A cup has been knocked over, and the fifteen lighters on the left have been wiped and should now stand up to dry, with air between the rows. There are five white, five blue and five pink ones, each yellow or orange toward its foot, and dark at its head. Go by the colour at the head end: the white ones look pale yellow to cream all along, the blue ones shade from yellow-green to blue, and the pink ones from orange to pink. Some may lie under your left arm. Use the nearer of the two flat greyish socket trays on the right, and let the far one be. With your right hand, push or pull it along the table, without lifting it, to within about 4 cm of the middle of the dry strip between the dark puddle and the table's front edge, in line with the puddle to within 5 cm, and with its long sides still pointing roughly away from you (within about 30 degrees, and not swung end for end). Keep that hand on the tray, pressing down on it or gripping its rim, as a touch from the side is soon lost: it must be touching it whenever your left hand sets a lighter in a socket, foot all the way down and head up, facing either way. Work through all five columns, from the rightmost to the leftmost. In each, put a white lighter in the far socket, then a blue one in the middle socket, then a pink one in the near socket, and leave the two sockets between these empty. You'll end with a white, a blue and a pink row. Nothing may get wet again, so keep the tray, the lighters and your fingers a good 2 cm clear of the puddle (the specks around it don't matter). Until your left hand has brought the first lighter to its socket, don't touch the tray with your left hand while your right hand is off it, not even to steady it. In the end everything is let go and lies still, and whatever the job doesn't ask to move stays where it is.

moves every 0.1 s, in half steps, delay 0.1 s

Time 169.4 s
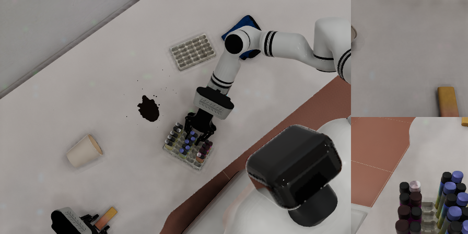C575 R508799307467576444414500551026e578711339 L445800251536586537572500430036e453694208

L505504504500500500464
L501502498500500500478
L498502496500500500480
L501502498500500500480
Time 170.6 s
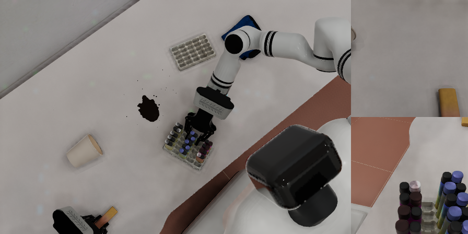C575 R508799307467576444414500551026e578711339 L446801252536586537572500430022e453694207

L511464506500498500490
L516452509
L532444517494472485490
L549444522486444472490
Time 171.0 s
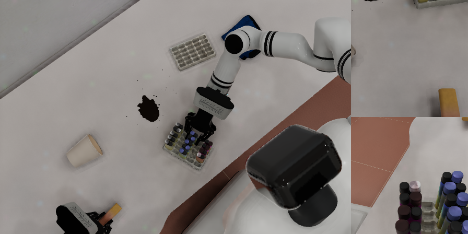C575 R508799307467576444414500551026e578711339 L451794254537585538575497434022e451687199

L552456527484436465490
L544468521482434464490
L542474524482432461490
L546476525481434458490
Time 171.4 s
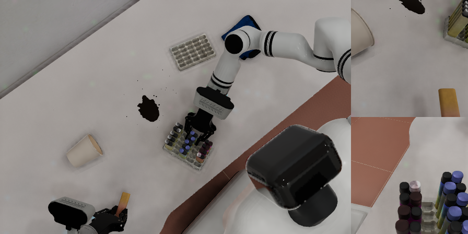C575 R508799307467576444414500551026e578711339 L461786259538581545592468480022e451681192

L547478528480436457490e495480496
L548478529481436456490e494482498
L545478534482436454490
L548482533480436453490
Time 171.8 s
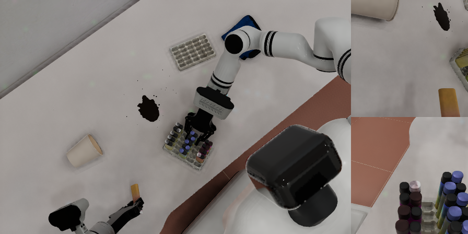C575 R508799307467576444414500551026e578711339 L472782264540575552574440530022e451678190

L552486531480438450490
L553486532480440450490
L555490534478442446490
L556490535479444444490
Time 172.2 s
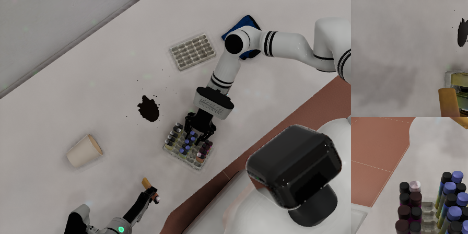C575 R508799307467576444414500551026e578711339 L481781269541571558532430563022e451679189

L552492537479444444490
L554492535479444442490
L552496534477446440490
L550498533478448439490
